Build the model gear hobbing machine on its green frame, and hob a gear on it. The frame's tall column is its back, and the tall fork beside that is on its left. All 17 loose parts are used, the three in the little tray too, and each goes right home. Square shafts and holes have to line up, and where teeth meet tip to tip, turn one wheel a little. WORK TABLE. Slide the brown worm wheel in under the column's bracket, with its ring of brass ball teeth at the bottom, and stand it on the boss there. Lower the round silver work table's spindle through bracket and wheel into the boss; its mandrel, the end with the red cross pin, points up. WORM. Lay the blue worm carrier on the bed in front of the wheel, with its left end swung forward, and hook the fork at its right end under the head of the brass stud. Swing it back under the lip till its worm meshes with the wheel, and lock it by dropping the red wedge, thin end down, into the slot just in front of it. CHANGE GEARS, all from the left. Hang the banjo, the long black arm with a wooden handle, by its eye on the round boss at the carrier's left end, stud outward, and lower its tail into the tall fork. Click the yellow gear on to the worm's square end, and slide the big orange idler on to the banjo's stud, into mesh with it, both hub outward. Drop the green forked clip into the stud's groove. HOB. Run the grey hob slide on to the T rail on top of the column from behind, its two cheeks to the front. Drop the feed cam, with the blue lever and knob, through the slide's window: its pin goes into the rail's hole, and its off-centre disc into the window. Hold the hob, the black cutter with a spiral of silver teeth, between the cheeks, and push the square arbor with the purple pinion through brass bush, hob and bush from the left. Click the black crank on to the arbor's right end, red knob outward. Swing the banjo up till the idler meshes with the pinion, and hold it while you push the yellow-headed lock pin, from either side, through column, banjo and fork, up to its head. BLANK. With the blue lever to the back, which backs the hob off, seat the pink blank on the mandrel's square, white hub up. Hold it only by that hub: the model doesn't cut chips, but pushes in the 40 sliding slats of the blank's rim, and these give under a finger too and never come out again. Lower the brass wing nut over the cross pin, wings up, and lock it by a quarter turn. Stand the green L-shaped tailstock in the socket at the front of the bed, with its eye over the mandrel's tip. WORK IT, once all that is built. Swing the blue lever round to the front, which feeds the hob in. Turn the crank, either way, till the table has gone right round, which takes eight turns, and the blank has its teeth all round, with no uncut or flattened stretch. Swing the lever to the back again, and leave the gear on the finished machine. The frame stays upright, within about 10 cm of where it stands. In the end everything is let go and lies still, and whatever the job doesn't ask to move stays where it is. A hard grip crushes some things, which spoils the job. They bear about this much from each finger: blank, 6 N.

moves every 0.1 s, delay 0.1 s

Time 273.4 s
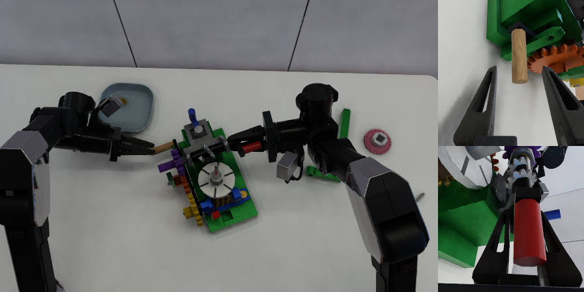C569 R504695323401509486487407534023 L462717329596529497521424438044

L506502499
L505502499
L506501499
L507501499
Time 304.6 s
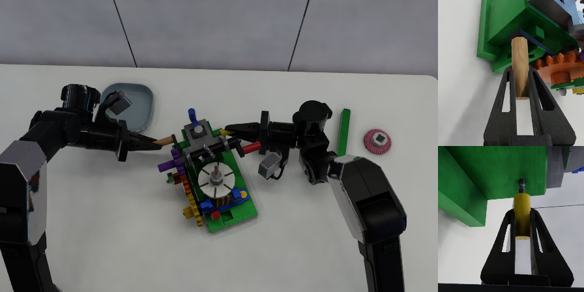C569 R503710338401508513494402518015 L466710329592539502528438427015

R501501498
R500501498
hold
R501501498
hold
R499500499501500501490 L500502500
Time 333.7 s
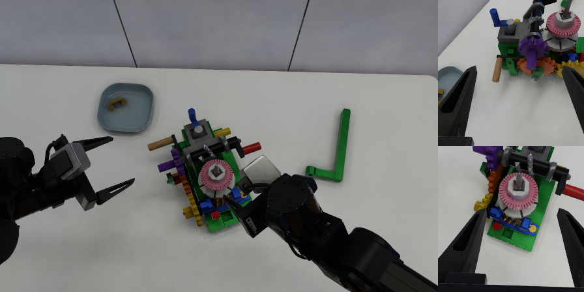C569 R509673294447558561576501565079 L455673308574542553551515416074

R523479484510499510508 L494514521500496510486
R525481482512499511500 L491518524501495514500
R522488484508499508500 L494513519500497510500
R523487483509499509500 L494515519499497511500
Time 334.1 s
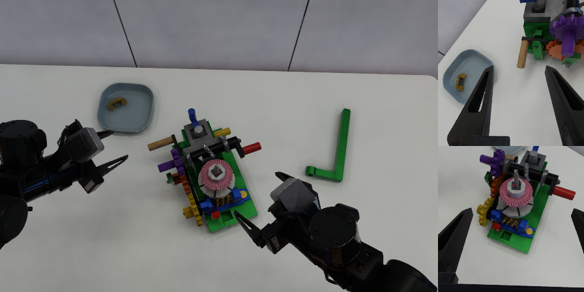C569 R516668289440545566574501567096 L452680317563553558554524419051

R526488481512499510500 L489518524500495515500
R522494485509499507500 L493512517500497510500
R520493486508499507500 L494516517499498510500
R519493488509500507500 L490517522500497515500
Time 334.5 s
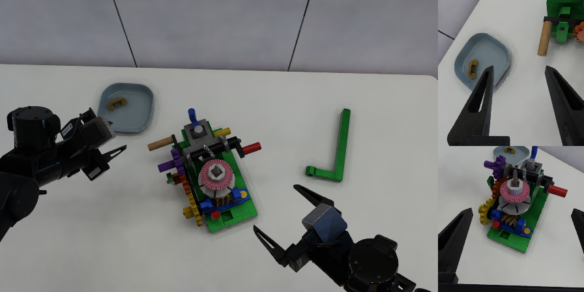C569 R522665283435530569573500568096 L448686324550562560553533422051

R515498490505500504500 L493513517500497510500
R509497495502500502500 L494515518499497510500
R504496499 L489517523500496515500
R502498501 L493513518500498510500
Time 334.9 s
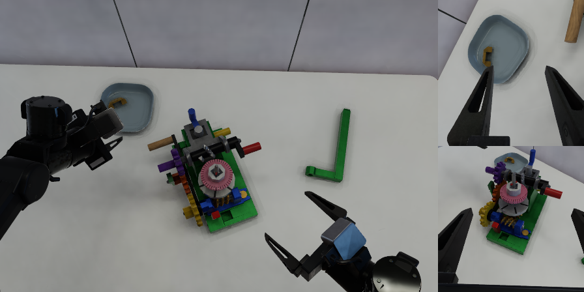C569 R526665280433524570573500569096 L444691332535569563551543425051

L494516518499497510500
L490516524501495514500
L495512518501497510500
L495517518500497510500
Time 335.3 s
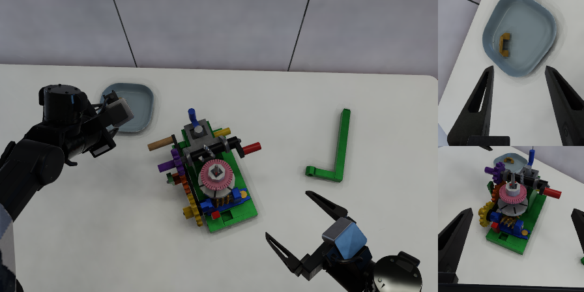C569 R526665280433524571573500569096 L441698340519574565547551428051

L491517523501496514500
L495514520501497510500
L498517515500498508500
L496513514501498508500
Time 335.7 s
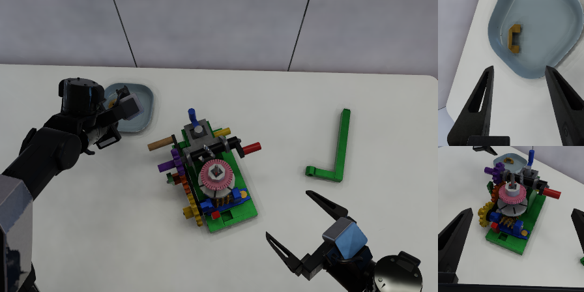C569 R526665280433524571573500569096 L438705347504576565542558430051

L496512514501498507500
L497512512500498506500
L499508508500499504500
L500505506
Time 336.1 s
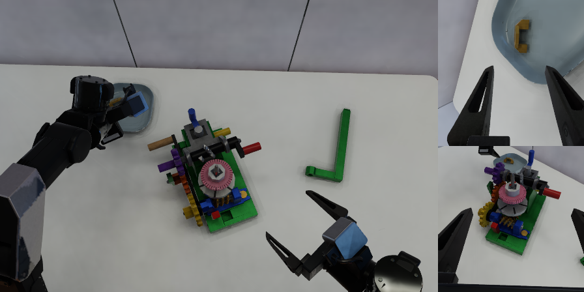C569 R526665280433524571573500569096 L436709351495575566539562432051

L499505505
L498506504501500501500
L498507504500500502500
L498508503
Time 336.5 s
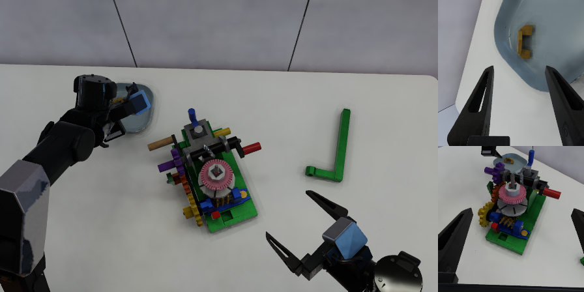C569 R526665280433524571573500569096 L437711353495574567538563433051

L498508504500499502500
L498504503
L499502501
hold
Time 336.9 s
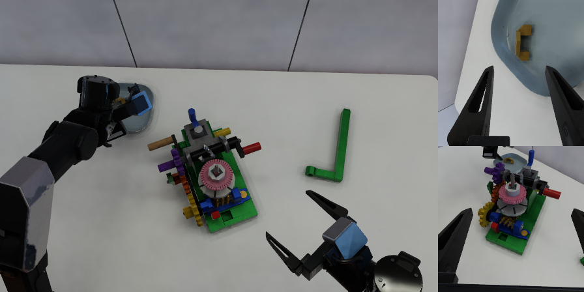C569 R526665280433524571573500569096 L436713354493574567538564433051

hold
hold
L498506506497501498473
L498511511495502496473
L496510510495501497485
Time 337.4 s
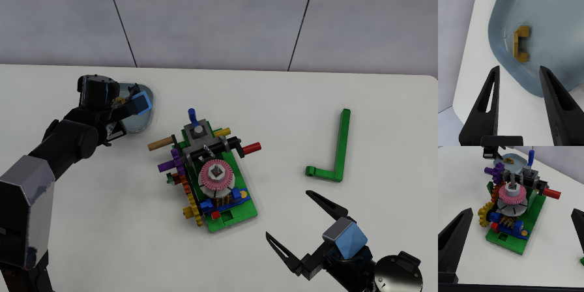C569 R526665280433524571573500569096 L436715355495576565538562431033

L497509508496501498500
L499507507498502497500
L498506507498501497500
L497506505
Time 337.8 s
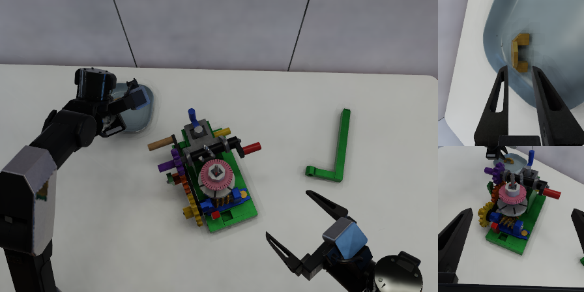C569 R526665280433524571573500569096 L436718358499579561539557427024

L499505505
L499505504
L499506504
L499506505
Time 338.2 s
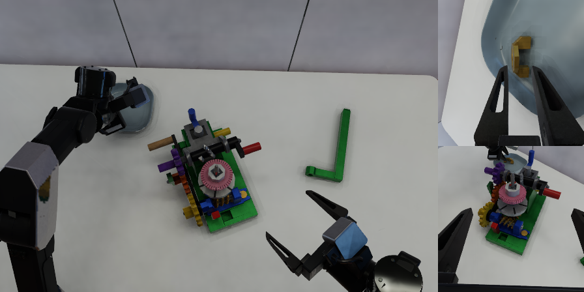C569 R526665280433524571573500569096 L435720360499580560539556427024

L500503504
L500501502
hold
hold
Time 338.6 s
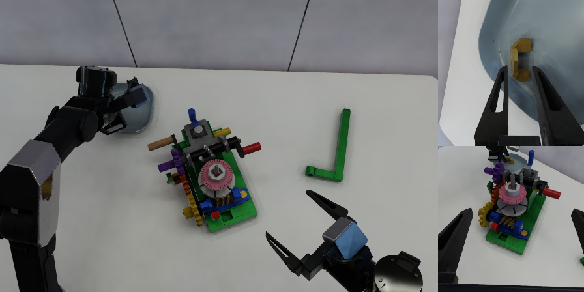C569 R526665280433524571573500569096 L435722361499580560539555426024

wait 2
L499501504501500501500
L499502506503500501500
L499504506503500501500
L498506505
L499507504
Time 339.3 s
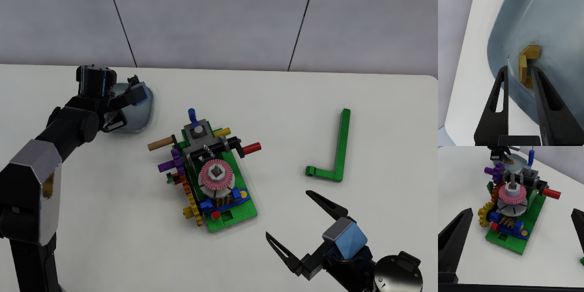C569 R526665280433524571573500569096 L436722363500577563538558429024

L499508504
L499504503500500500476
L499501502500500500476
L499499501500500500489
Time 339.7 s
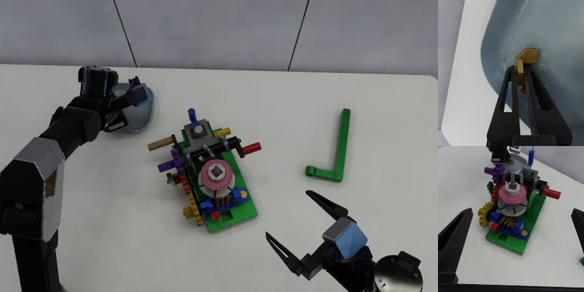C569 R526665280433524571573500569096 L435724364499578562538558428008

hold
hold
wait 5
R494498505500494496500 L500486500
R487496511500487491500 L500472501
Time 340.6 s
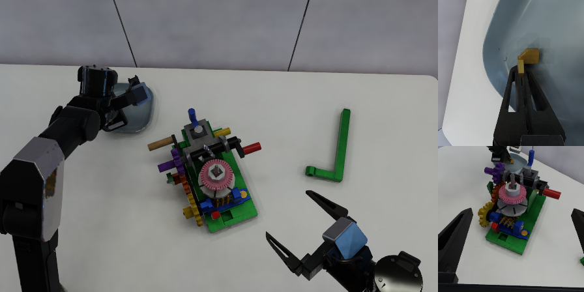C569 R526664280431524569571499571096 L435724364499579562538557427005

R487496520499488490500 L506462499500499496496
R489501524498490489500 L512460494499498492496
R493504520498493491500 L511470494498499493496
R492503521497492492495 L517478489496499490496
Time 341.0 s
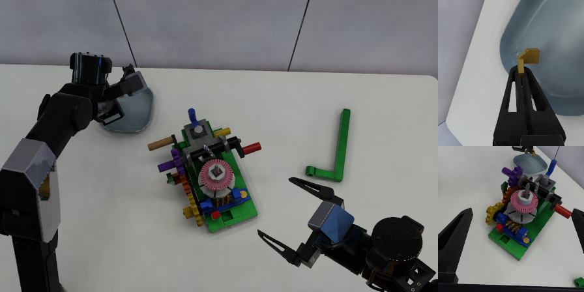C569 R521661283422531555554490583096 L436712363503581559542553426005

R488501520497487490495 L522482482493498486496
R487499525497486490495 L525484477491498485496
R487502528497486490495 L525484477491497484496
R488505528496486490495 L525484479491496484496
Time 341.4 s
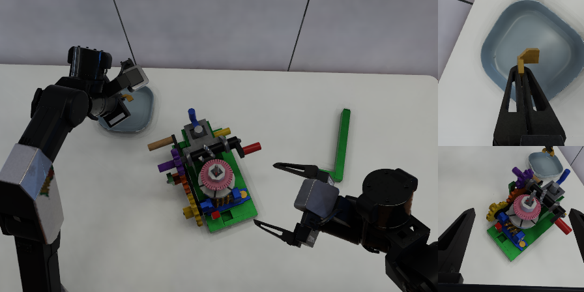C569 R516658288416540538534484593090 L444706355517585550554535423005

R488506526495486491500 L526484480492496484496
R492509521495493494500 L527485481493496483496
R495511516496500497500 L527486480493496483496
R498511507497501498500 L526484481493496483496
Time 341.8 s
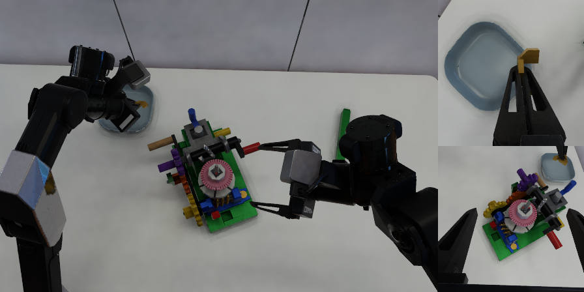C569 R513657294415548524518483597087 L454700347535584542565511424005

R499505502 L527485481492496483496
R500503501 L526486482492496484496
R500502500 L526485481492497484496
L526485481492497484496
